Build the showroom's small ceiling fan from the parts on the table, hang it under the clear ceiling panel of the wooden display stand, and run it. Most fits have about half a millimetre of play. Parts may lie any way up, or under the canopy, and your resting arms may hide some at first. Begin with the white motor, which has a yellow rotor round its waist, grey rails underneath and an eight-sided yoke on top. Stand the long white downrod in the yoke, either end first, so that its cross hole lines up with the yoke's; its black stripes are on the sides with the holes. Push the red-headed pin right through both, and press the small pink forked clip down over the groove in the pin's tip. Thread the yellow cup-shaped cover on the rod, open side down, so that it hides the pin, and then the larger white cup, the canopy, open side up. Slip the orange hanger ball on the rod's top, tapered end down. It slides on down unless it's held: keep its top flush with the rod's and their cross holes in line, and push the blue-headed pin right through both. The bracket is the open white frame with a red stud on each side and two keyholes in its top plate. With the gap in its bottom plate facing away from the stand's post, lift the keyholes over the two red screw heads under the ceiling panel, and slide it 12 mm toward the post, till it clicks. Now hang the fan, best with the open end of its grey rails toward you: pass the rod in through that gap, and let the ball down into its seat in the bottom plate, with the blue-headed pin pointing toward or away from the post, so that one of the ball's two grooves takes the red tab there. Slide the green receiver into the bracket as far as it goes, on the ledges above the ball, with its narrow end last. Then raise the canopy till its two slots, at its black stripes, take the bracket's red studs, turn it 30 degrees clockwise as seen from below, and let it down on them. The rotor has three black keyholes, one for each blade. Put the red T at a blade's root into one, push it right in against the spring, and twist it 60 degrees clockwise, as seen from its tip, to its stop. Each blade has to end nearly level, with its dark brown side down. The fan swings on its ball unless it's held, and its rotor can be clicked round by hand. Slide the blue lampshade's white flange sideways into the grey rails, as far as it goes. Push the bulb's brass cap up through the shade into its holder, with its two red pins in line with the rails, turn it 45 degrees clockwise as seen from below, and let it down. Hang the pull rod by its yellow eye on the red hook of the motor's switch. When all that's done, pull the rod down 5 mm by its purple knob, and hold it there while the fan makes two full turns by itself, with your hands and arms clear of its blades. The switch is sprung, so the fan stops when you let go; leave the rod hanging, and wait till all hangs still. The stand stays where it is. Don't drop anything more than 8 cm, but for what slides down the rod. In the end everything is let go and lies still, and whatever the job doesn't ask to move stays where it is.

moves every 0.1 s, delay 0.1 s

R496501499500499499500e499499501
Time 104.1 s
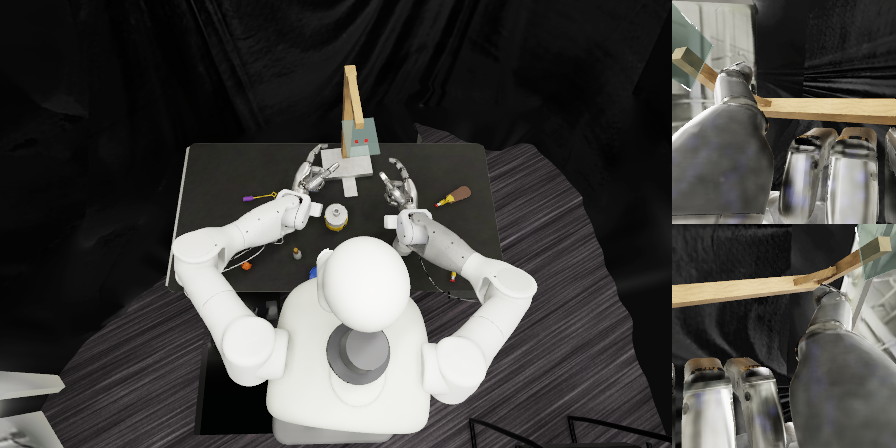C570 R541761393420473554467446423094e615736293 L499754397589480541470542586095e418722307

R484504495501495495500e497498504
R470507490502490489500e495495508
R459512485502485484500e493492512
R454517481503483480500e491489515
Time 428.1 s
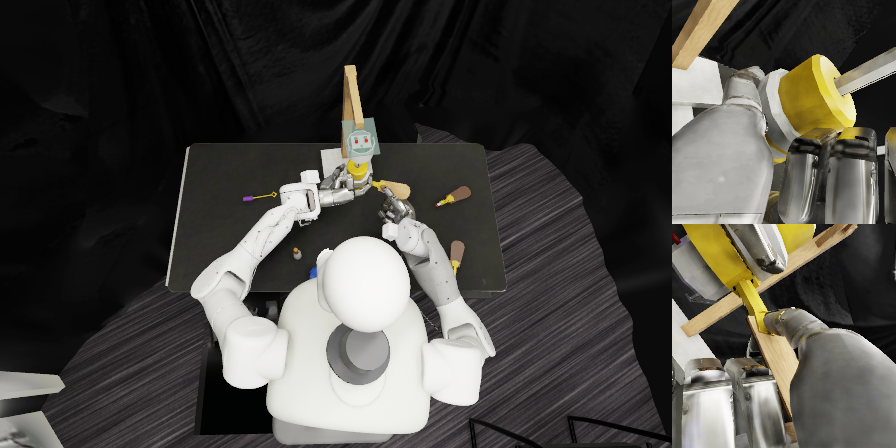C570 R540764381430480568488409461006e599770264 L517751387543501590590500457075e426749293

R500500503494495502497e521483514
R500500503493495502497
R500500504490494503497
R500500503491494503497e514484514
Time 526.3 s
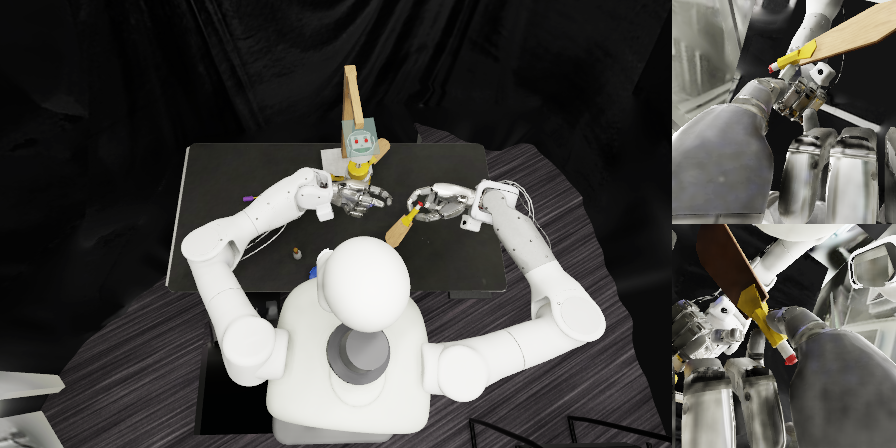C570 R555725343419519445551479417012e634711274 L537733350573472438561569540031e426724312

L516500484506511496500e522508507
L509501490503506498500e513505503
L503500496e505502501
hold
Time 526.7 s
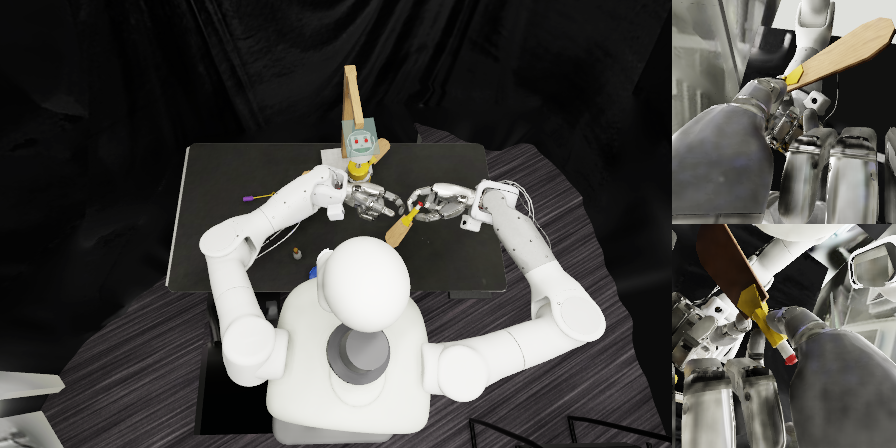C570 R555725343419519445551479417012e634711274 L543733345562474426569563536031e434727315

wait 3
L503499497501501501494
L505498494503501501494
L504498495
L503498496501499501500
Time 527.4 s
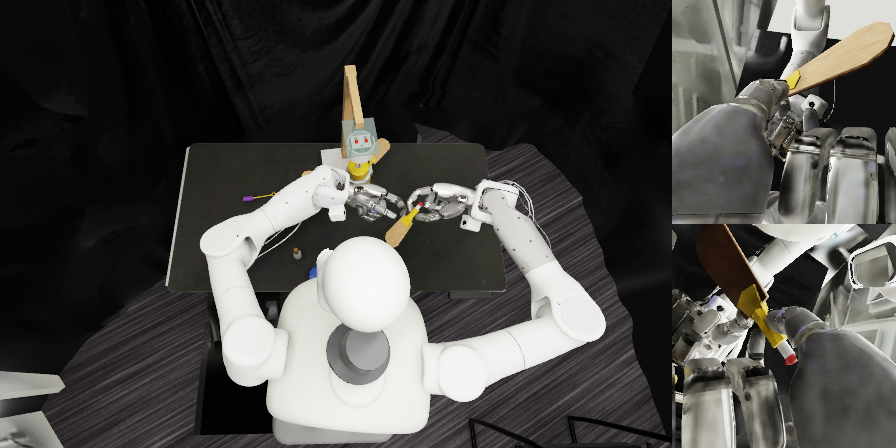C570 R555725343419519445551479417012e634711274 L544732343561476425569563536027e435727315

L504498495502500501500e497490503
L504498496e499489504
L502497498
L502498498
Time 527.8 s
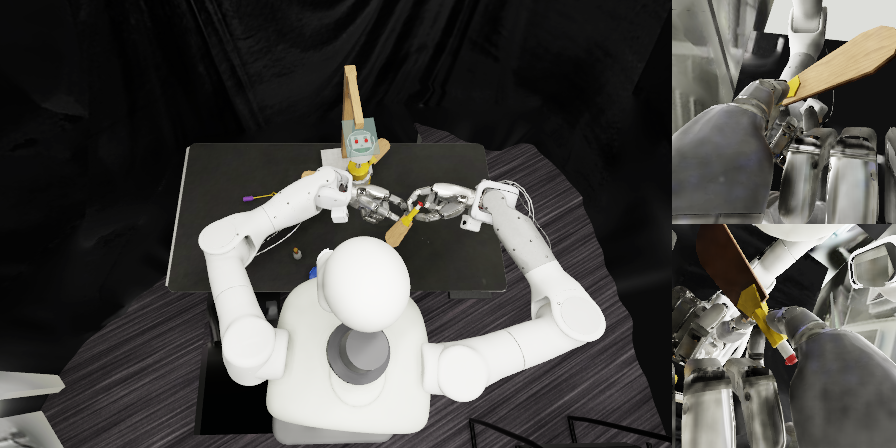C570 R555725343419519445551479417011e634711274 L546731341561479424568563538027e434724316

L503498498
L503498497
L503498497
L503499498
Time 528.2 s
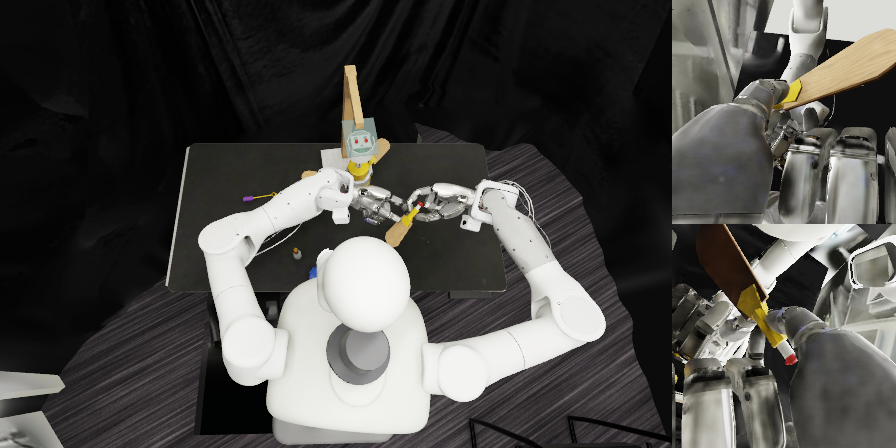C570 R555725343419519445551479417011e634711274 L547731340562478424568563538027e434724316

L503499498e499493502
L503499497e499492502
L502498498
L502498498
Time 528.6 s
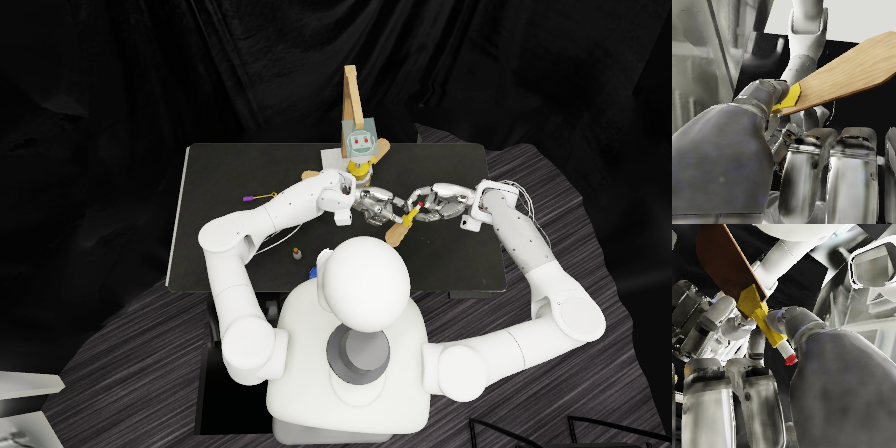C570 R555725343419519445551479417011e634711274 L548730339561479424568563538027e435722317

L503498498
L502499498
L502498498500499500495
L503498498500499500495
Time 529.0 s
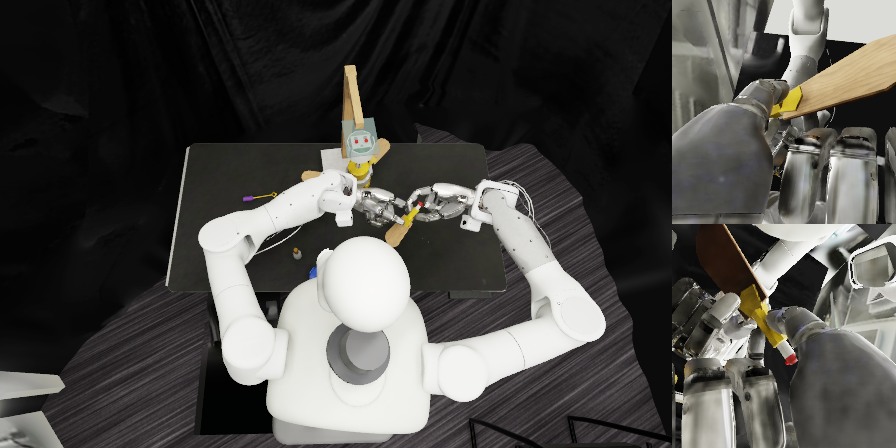C570 R555725343419519445551479417011e634711274 L549730338562479424568563538025e435722317

L502499498500500500490
L502499499500500500492
L501499500500500500488
L500500500500500500490
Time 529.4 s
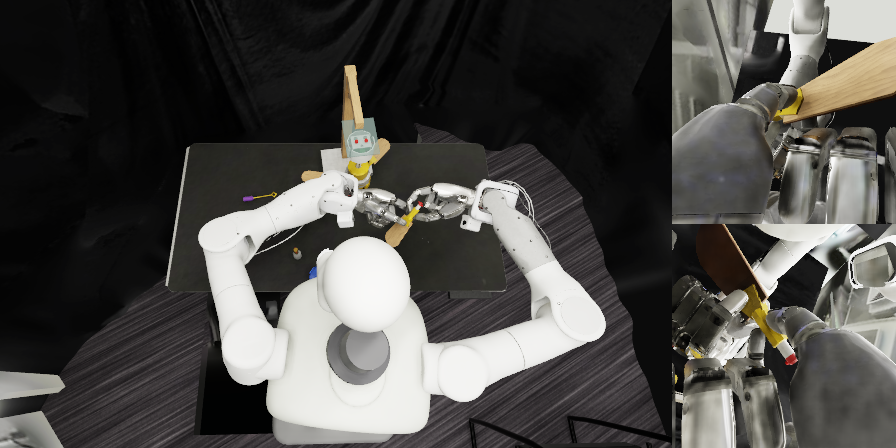C570 R555725343419519445551480417011e634711274 L550729338562479425568563538009e435722317

hold
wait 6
R500500500500500500524
R500500500500500500524
R500500500500500499515
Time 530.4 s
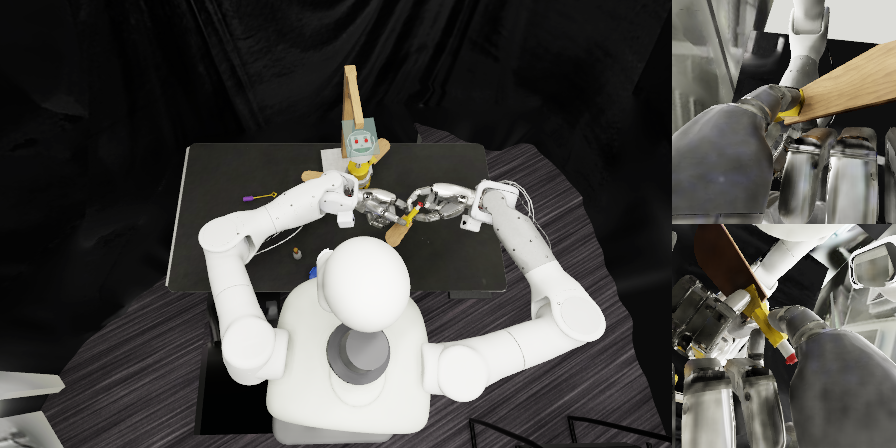C570 R555725343419519445551480417021e634711274 L550729337562479425568563538006e435722317

hold
hold
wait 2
R504500502
R508500504
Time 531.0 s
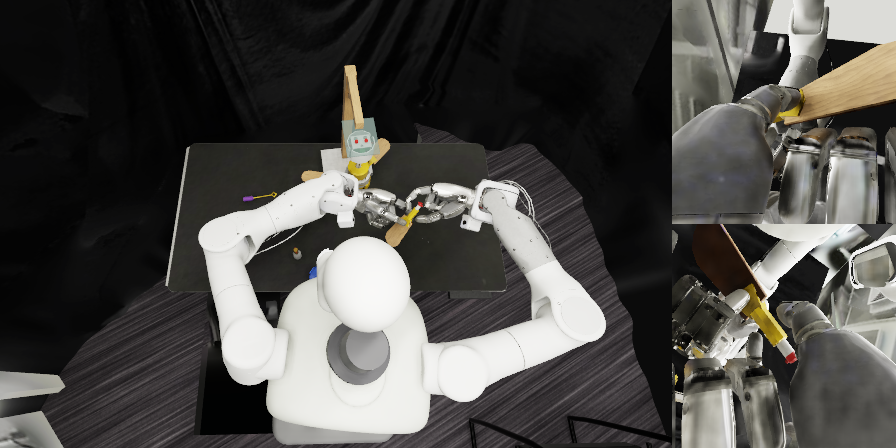C570 R556724343419520445551479417029e633711274 L550729337562479425568563538006e435722317

R508500504
R507500504
R506500503
R505500503
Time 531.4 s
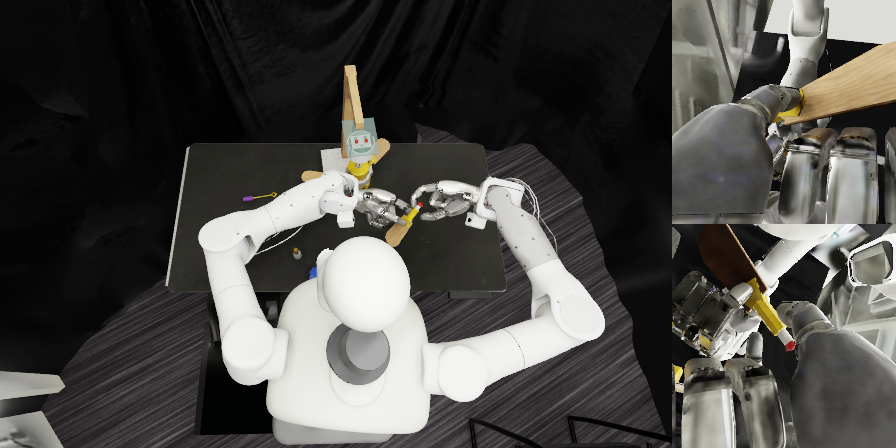C570 R559724345419520445551479416029e633711274 L550729337562479425568563538006e435722317

R504500502
R503500502
R504500502
R504499502
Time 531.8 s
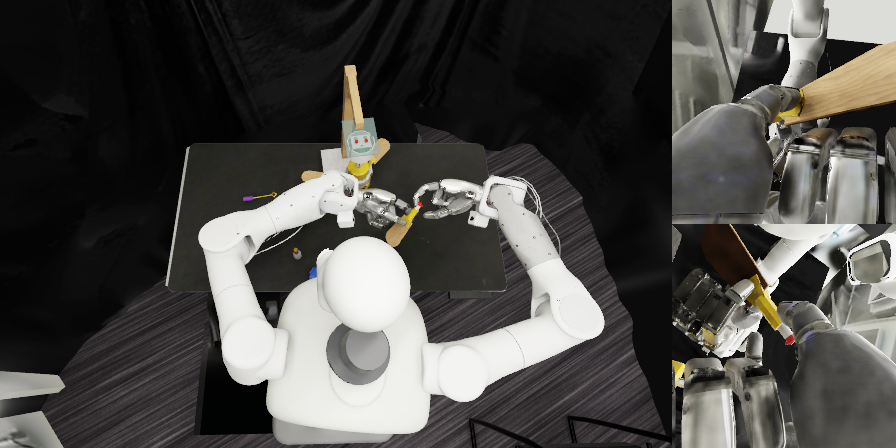C570 R561725346419520445551479416029e633711275 L550729337562479425568563538006e435722317

R503499502e499507501
R503500502e499507501
R504502502
R504500501
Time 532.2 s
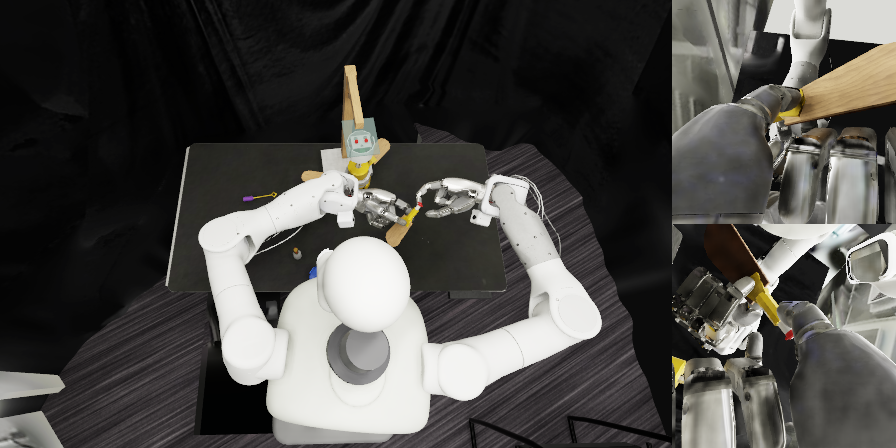C570 R563724347419520445551479416029e633712275 L550729337562479425568563538006e435722317

R503500501
R503500502
R503500502
R503500502
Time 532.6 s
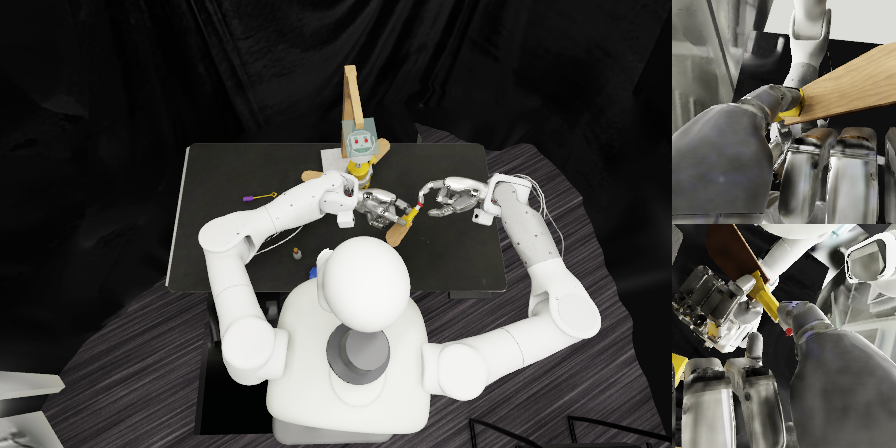C570 R564724348419520445551479416029e633712276 L550729337562479425568563538005e435722317

R503499502
R503499501
hold
Re499505501
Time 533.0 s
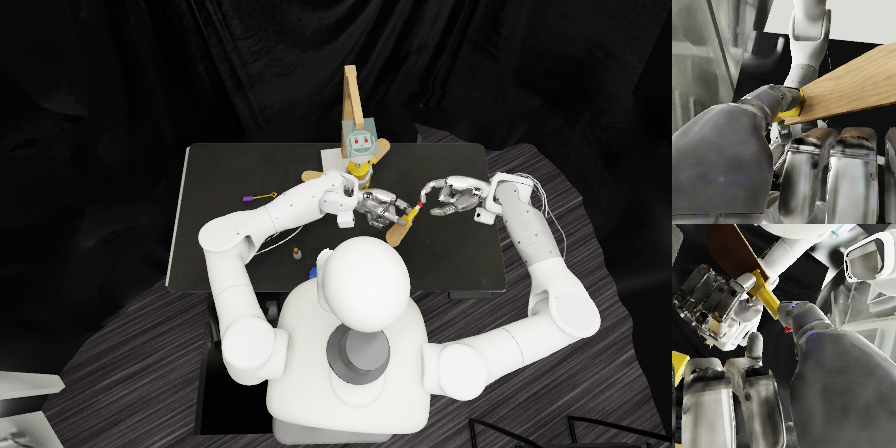C570 R565724348419520445551479417029e632712276 L550729337562479425568563538005e435722317

Re499505501
hold
hold
hold
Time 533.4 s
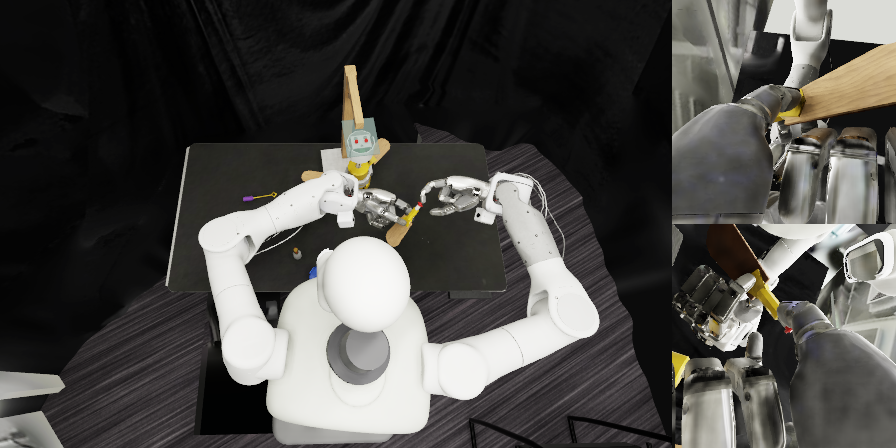C570 R565724348419520445551479417029e632713276 L550729337562479425568563538005e435722317

hold
hold
hold
hold
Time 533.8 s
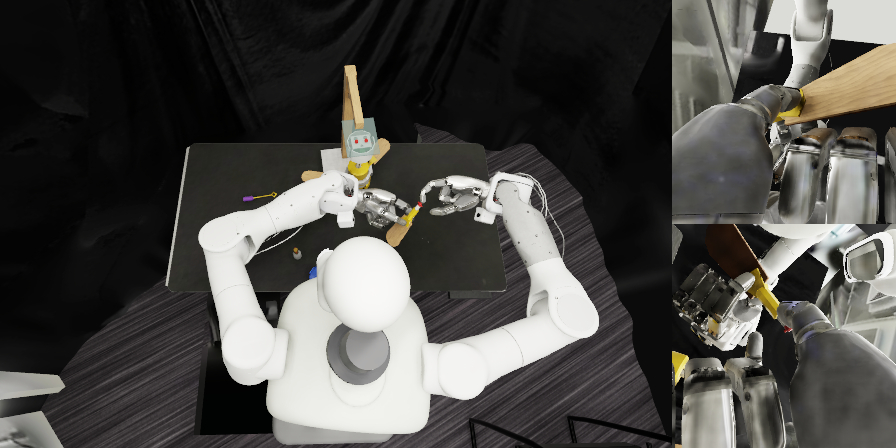C570 R565724348419520445551479417029e632714276 L550729337562479425568563538005e435722317

L501499499497500498499e501503499
L504497497490499491499e504512497
L505496498481497483499e507523493
L504498503474494478499e509532489
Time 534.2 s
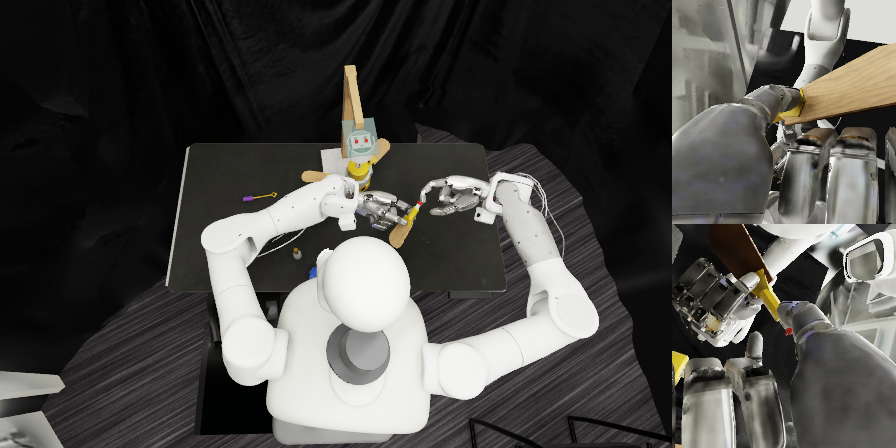C570 R565724348419520445551479417030e632714276 L551728337560464429574559532005e436726316

L500502509470491476499e510535485
L495507515469489477499e510535483
L492512518472488480499e510531482
L491515516478490485499e508524484
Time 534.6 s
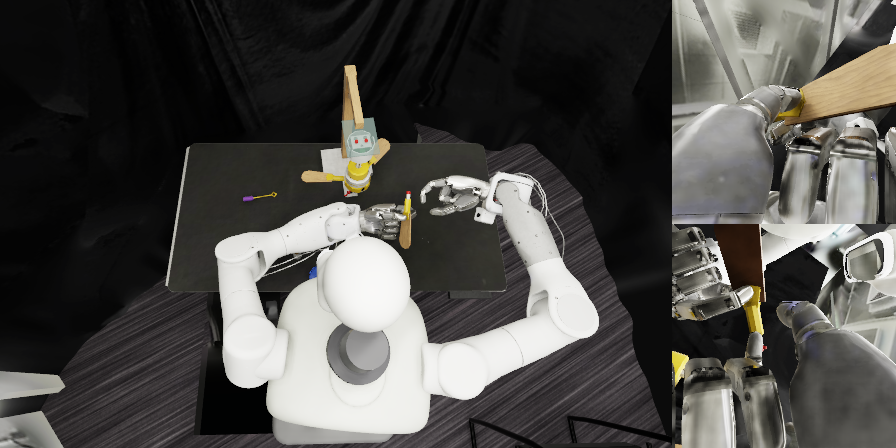C570 R565724348419520445551479417030e632714276 L550730342546419463588541523005e440740310

L494511510486494491499e505514490
L498504504495497497499e502505496
hold
hold
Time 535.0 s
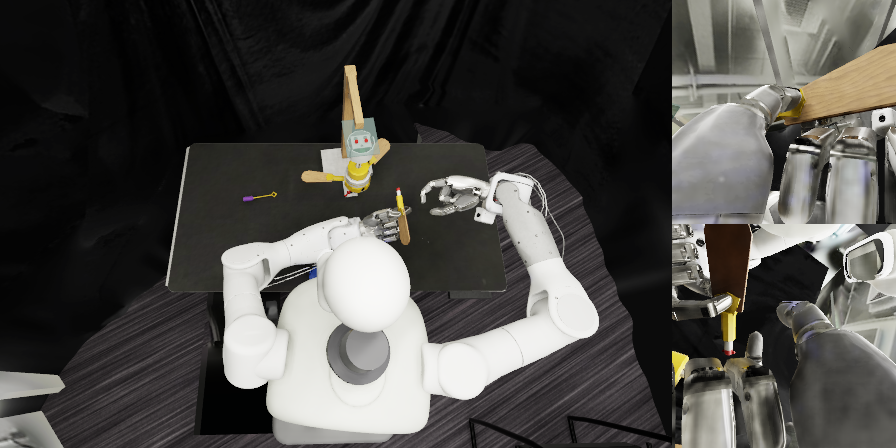C570 R565724348419520445551479417030e632714276 L548734346539410481591534524005e442746305

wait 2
L493515509493495498499e501507494
L477552527477483494499e501522479
L462583532467474493499e501531467
L466573519474479496499e500524472
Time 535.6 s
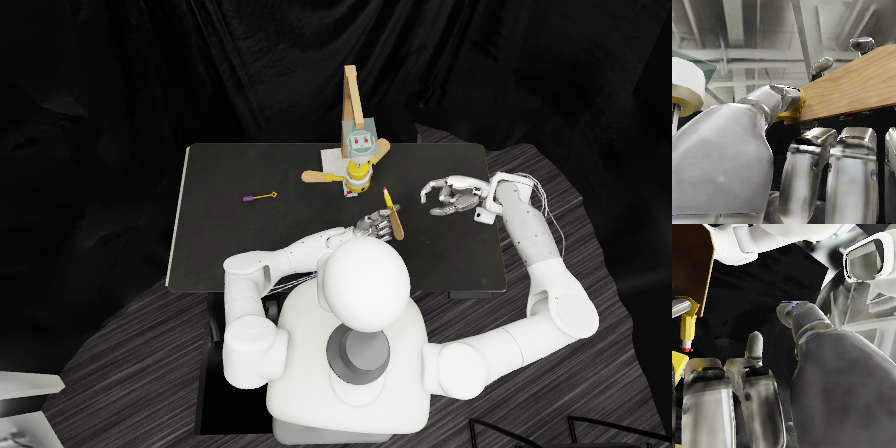C570 R565724348419520445551479417030e632714276 L540749353534406509588535533005e442751301

L486532505489491499499e500509488
L499504500
hold
hold
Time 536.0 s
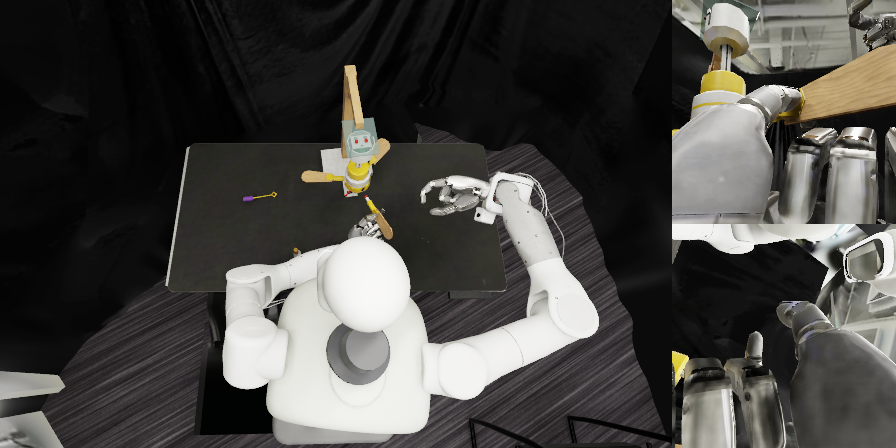C570 R565724348419520445551479417030e632714276 L534762356529409529584538538005e442756295

hold
R499500501500500500540
R499500502500500500540
R499500501500500500540
R500500500500500500526
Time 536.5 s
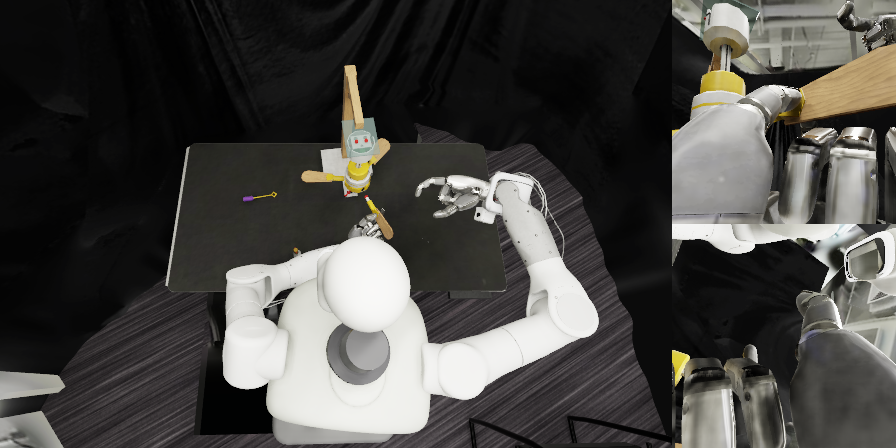C570 R565724349419520445551479417073e632714276 L534762356529409529584538538005e442756295

R500500500500500500512
hold
hold
hold
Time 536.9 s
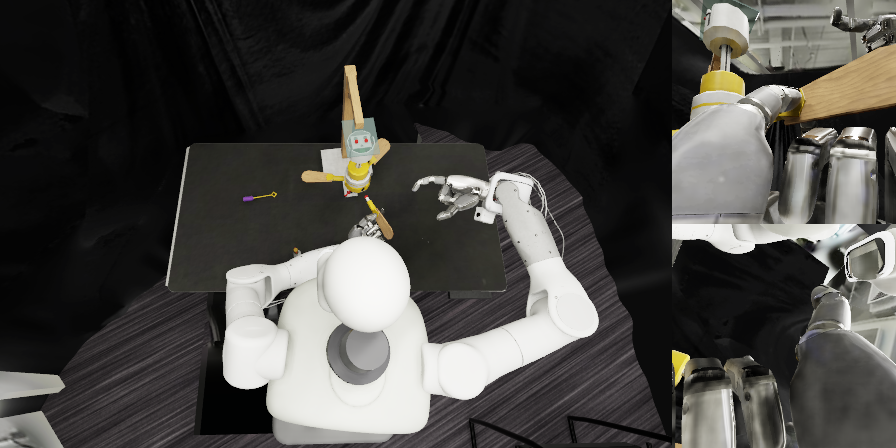C570 R565724349419520445551479417091e632713277 L534762356529409529584538538005e442756295

R497500511502502499500e497500506
R490498539507509496500e490498521
R481494567511516494500e482496535
R477488579512518494500e476494541
R478485571510517496500e475493537
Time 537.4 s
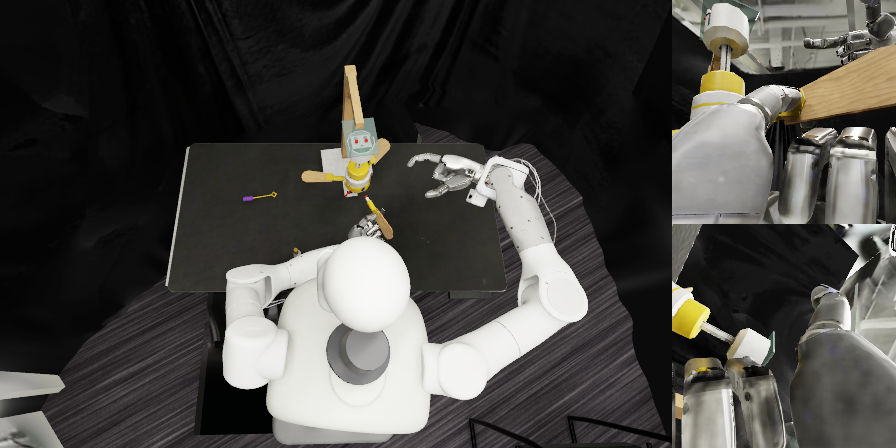C570 R560723370412531464534487407091e627713286 L534762356529409529584538538005e442756295

R485488545506511498500e483495522
R494495516502504499500e493499508
R498499502
hold
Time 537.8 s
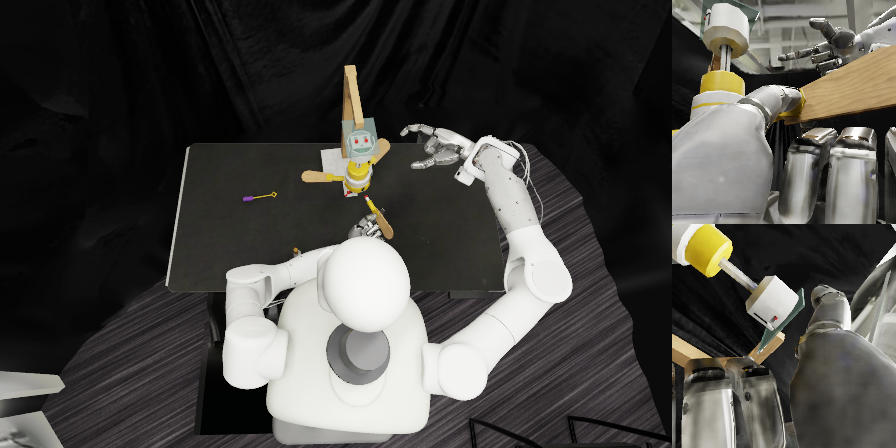C570 R554718385409536478521493402091e620711295 L534762356529409529584538538005e442756295

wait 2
R494504502500500498500e498498502
R477513505501500494500e493493508
R457524507502499490500e487487514
R447533506504499486500e482482518
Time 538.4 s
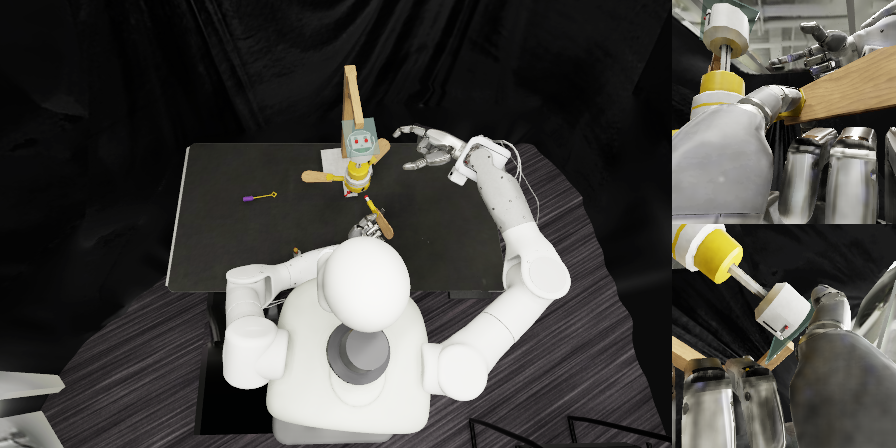C570 R547723387412542479520493402091e618709297 L534762356529409529584538538005e442756295

R447539503505500483500e479478518
R455541501506500482500e478476517
R467537500506500483500e479477514
R480529500506501487500e483481510
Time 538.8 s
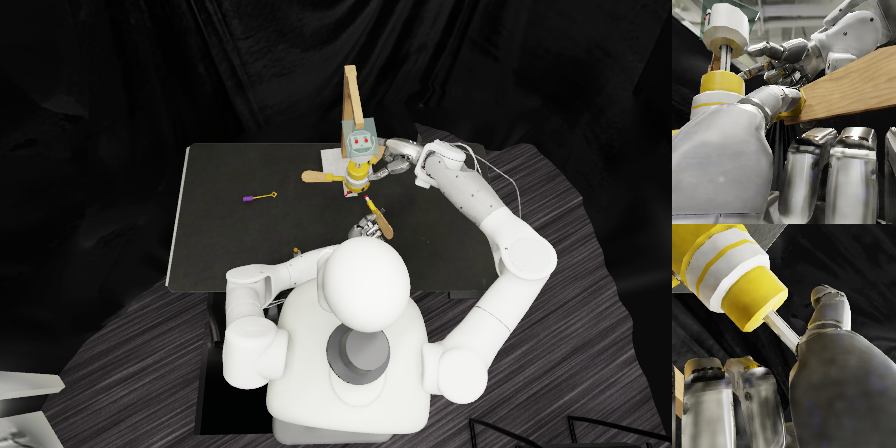C570 R527740387425564483519496402091e609700304 L534762356529409529584538538005e442756295

R491517500504501492500e490488505
R497506500501500497500e496496502
hold
hold
